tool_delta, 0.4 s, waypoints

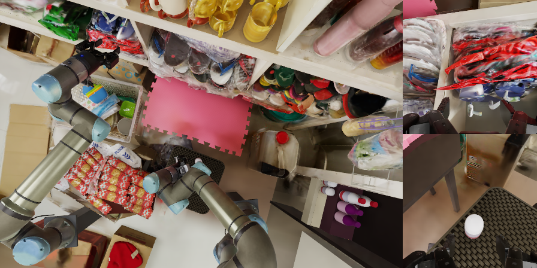R -12 1172 -83, 50 85 18, 34 0 -94, 59. L -318 844 395, 37 57 73, -89 0 45, 71. Camera 1202, 4 100 7, 100 -4 0

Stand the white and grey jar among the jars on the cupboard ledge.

R499501588500500500501 L500500500500500500501
